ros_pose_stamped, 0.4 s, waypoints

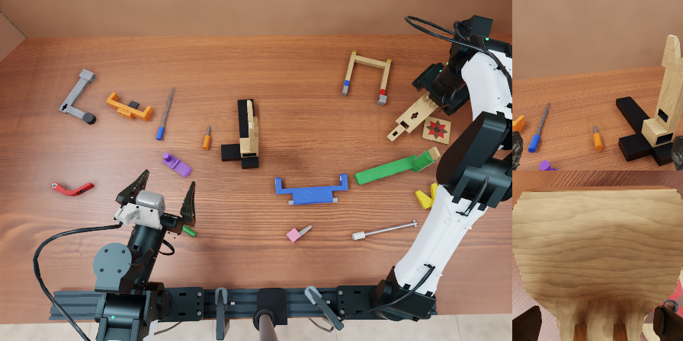R 491 -435 63, 18 -21 -96, -77 -64 0, 74. L 236 201 188, 96 -26 -8, -26 -97 -2, 94. Camera 62 30 787, 31 0 -95, -1 -100 0
right_pose: {position: {x: 0.4913, y: -0.4347, z: 0.0631}, orientation: {x: 0.897, y: -0.421, z: 0.125, w: 0.056}}
right_gripper: {position: 0.0741}
left_pose: {position: {x: 0.2363, y: 0.2007, z: 0.1884}, orientation: {x: 0.726, y: -0.102, z: 0.675, w: 0.082}}
left_gripper: {position: 0.0944}

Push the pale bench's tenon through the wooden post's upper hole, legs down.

right_pose: {position: {x: 0.4855, y: -0.4321, z: 0.0577}, orientation: {x: 0.900, y: -0.417, z: 0.115, w: 0.057}}
right_gripper: {position: 0.0737}
left_pose: {position: {x: 0.2363, y: 0.2007, z: 0.1885}, orientation: {x: 0.726, y: -0.102, z: 0.675, w: 0.082}}
